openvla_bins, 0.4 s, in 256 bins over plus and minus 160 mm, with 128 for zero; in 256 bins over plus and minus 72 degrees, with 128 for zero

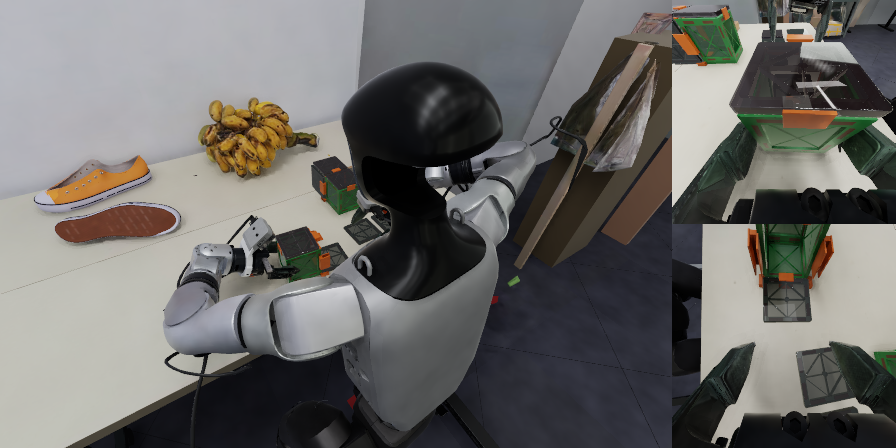R 62 25 766, -62 69 37, -39 -68 62, 81. L -102 77 714, 81 4 59, 46 58 -67, 73. Camera 572, 0 -75 -66

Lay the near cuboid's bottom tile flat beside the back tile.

89 157 127 124 128 124 254 128 128 128 128 128 128 187
